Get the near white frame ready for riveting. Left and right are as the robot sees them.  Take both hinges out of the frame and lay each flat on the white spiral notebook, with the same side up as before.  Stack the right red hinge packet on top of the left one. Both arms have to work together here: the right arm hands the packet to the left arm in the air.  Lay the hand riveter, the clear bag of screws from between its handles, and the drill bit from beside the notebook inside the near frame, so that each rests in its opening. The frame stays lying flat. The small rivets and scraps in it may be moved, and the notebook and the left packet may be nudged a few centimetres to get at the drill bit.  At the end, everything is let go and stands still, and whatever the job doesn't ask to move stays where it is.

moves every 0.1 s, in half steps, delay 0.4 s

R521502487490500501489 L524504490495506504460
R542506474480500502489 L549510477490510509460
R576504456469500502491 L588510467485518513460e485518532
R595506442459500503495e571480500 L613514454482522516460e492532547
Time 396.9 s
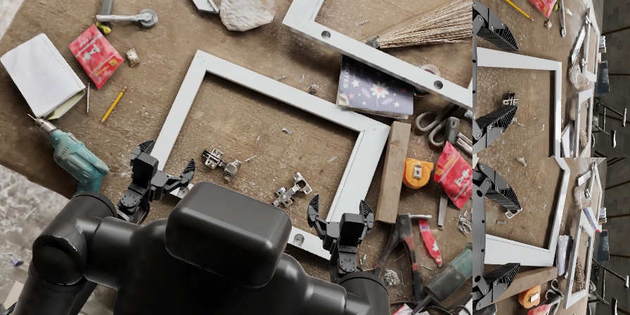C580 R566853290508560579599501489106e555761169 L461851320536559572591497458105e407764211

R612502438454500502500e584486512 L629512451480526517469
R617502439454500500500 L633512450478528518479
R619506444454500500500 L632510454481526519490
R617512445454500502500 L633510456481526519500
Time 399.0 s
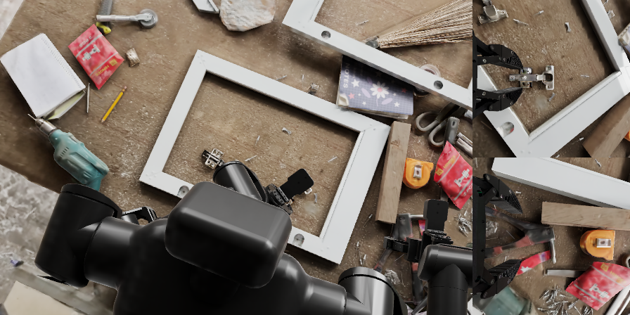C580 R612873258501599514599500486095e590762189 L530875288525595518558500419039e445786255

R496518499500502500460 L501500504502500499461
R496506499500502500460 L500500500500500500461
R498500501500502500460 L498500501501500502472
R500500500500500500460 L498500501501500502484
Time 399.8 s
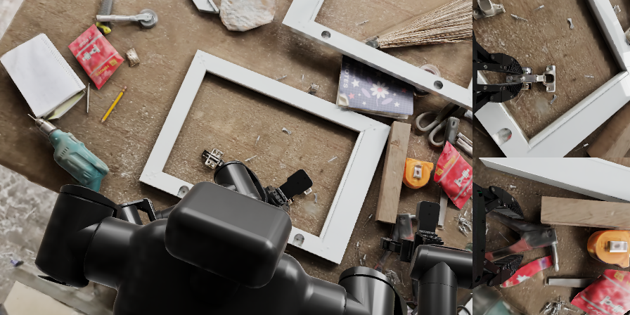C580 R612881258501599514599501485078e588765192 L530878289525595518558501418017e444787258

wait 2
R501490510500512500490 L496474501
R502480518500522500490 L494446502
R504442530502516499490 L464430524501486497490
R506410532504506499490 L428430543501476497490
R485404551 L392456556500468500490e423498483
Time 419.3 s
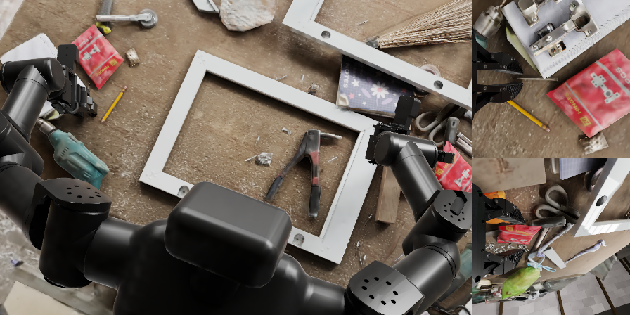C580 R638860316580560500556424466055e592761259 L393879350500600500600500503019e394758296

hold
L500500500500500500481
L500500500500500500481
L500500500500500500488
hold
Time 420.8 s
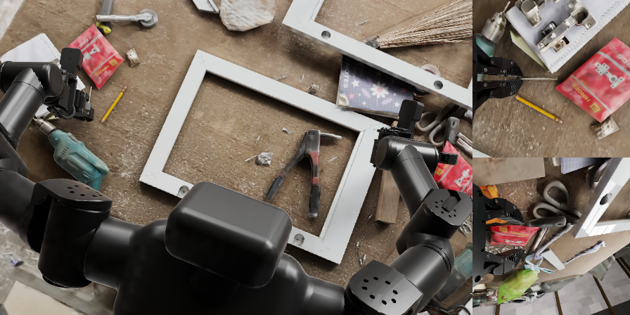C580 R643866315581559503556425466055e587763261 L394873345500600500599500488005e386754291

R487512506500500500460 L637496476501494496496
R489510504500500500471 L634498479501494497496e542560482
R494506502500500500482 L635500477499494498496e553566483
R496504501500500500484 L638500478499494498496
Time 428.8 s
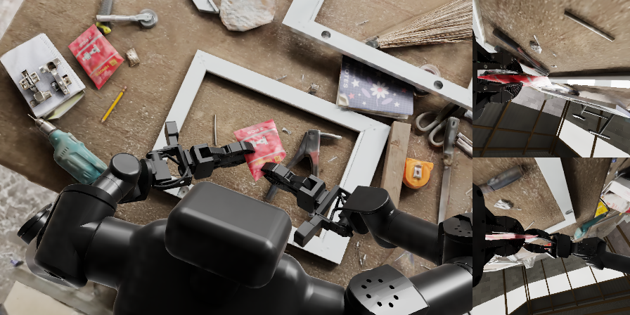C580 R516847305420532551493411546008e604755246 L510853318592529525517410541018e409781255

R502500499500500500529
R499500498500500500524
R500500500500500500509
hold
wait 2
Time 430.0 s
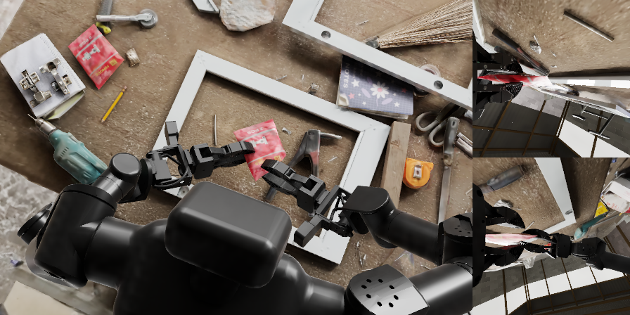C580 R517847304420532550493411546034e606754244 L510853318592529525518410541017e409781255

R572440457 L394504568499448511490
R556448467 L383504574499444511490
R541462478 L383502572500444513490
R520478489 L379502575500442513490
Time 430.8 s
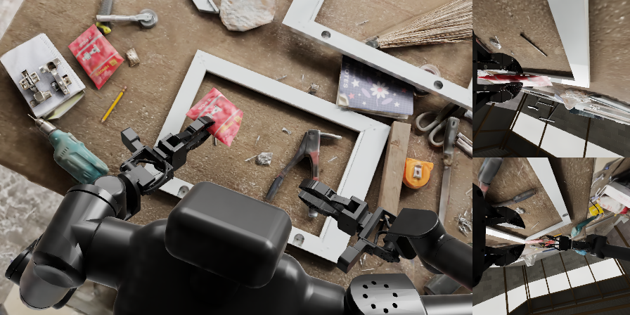C580 R539833291420533551493412546034e617738230 L477854341560539570504412547017e409778236

L383496580502444512490e531520530
L390494580502444512490
L391498580502444512490
L385500580502444512490e553526584
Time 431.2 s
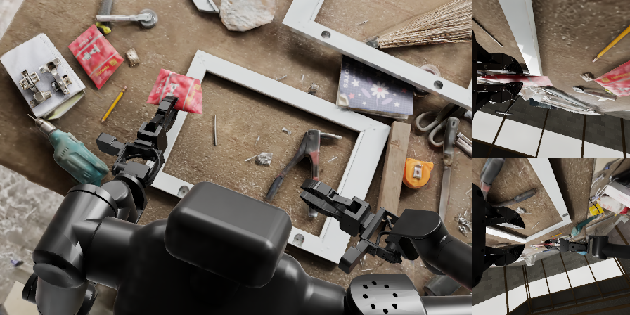C580 R539832290420533551493411546034e617738229 L451855356522544587493412546017e419780233

L381500581502444512490e544522608
L391504580502446512490
L398510580501448510490
L426524558501462508490
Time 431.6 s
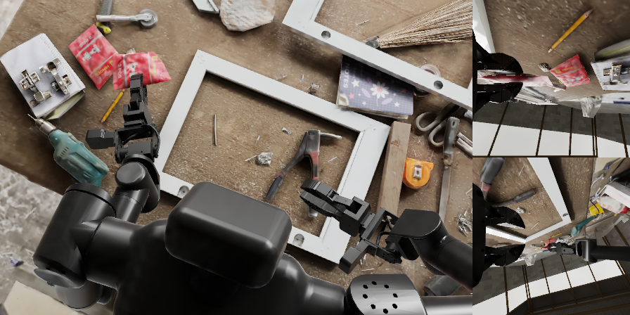C580 R539832290420532551493411546034e617738229 L426855371481544588483410541017e429784244

L455532536499478504490
L481528513498490501490e499488555
L493508504e488496521
L499496504
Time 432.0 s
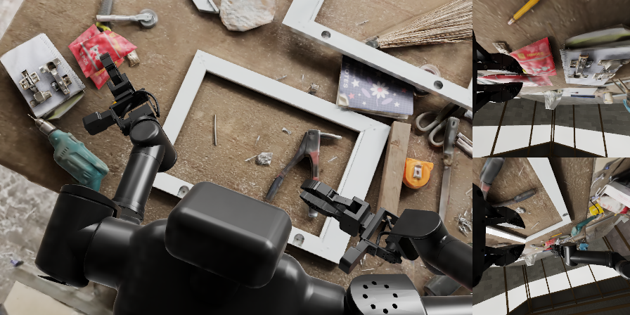C580 R539832290420532551493411546034e617738229 L406857386449539577478408532017e437786266

hold
hold
hold
L498514501
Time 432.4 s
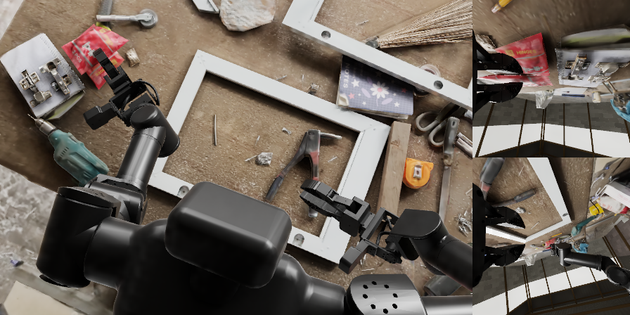C580 R539832290420532551493411546034e617738229 L404861387446540574476408532017e439784275

L498532501499500503490
L499534498
L500526500
L499506504500500500517e485496513
L497490505500500500517e477500499
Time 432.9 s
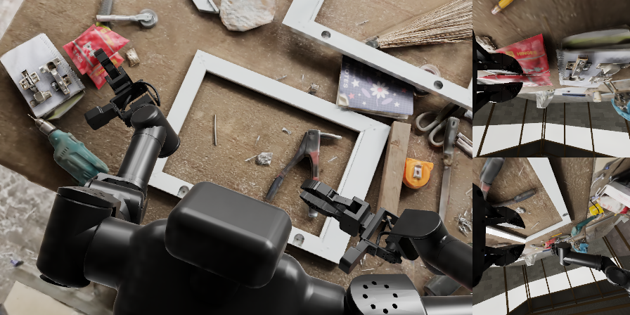C580 R539832290420532551493411546034e617738229 L404864387446539574477408532017e439784278

L500488506501504502515
L503498501500502500506
L501504497
hold
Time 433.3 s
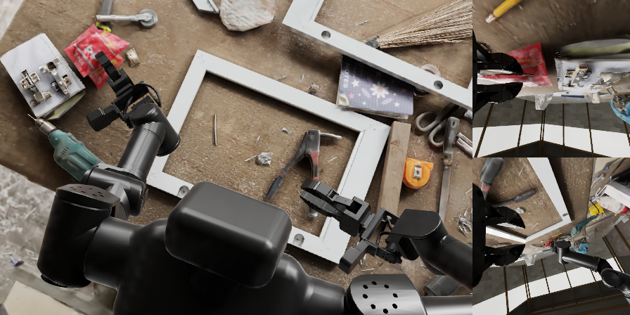C580 R539832290420532551493411546034e617738229 L403865387445539574477408532027e439782282

hold
hold
L510502484
L520500470
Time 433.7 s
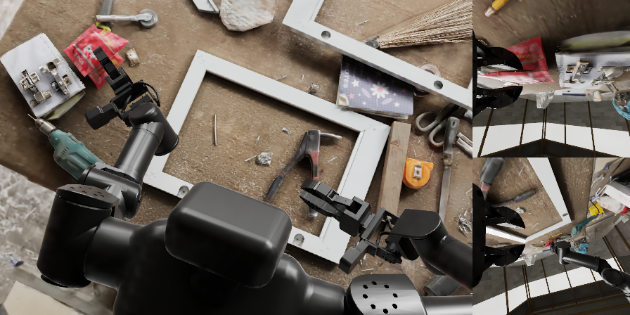C580 R539832290420532551493411546034e617738229 L403865388446539575478408532032e437783280

L528500463
L528498463
L528484463e479510456
L528472463e468508454
L534446463
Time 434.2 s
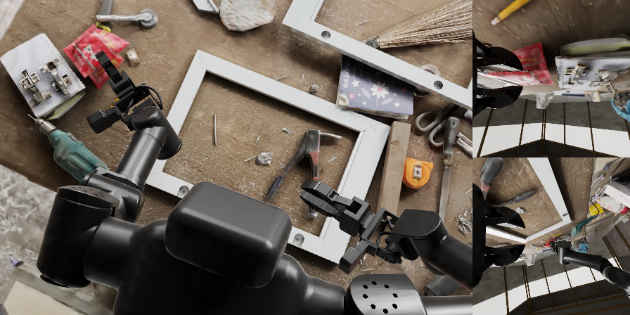C580 R539832290420532551493411546034e617738229 L406865383445539574478408532032e437784276

L541436453
L533444460
L524458469
L512478486e477498493
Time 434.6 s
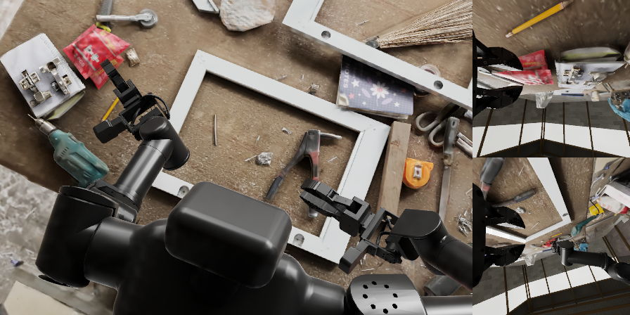C580 R539832290420532551493411546034e617738229 L411859376445539574478408532032e434786267

L504494494e482498504
L501496502
L503496503
hold
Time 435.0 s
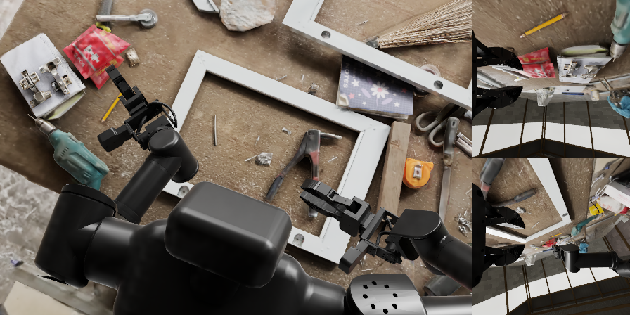C580 R539832290420532551493411546034e617738229 L416850369445540574477408532032e431786259

hold
hold
hold
hold
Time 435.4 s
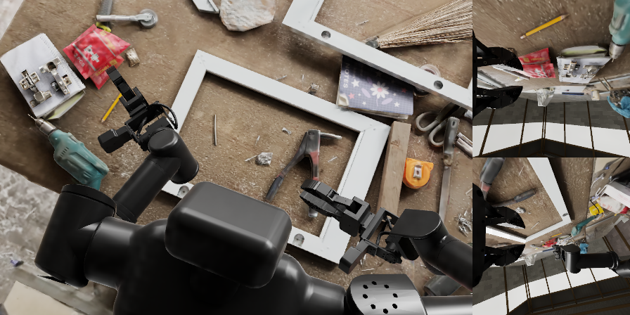C580 R539832290420532551493411546034e617738229 L416850369446539574478408532032e429786260

hold
hold
hold
hold
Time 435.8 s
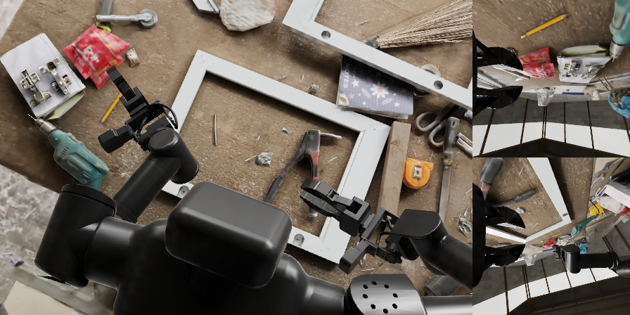C580 R539832290420532551493411546034e617738229 L416850369446539574478408532032e429786260

hold
hold
hold
hold
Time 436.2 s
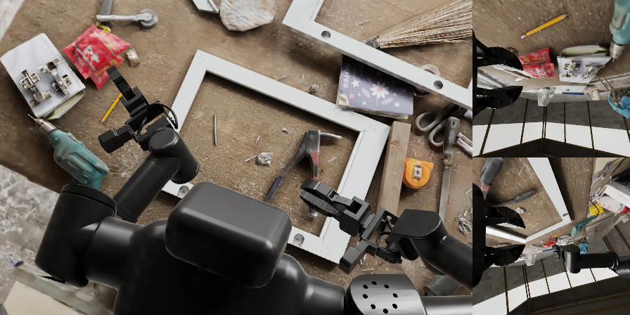C580 R539832290420532551493411546034e617738229 L416850369446539574478408532032e429786260

hold
hold
hold
hold
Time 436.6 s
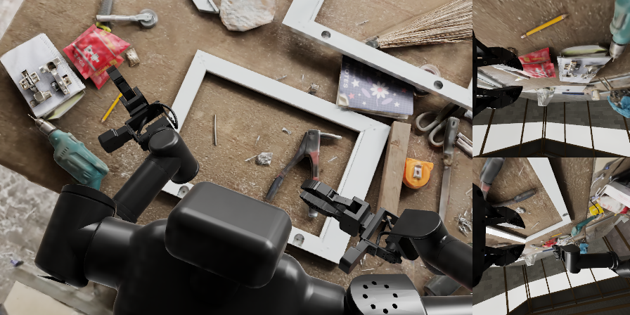C580 R539832290420532551493411546034e617738229 L416850369446539574478408532032e429786260

done
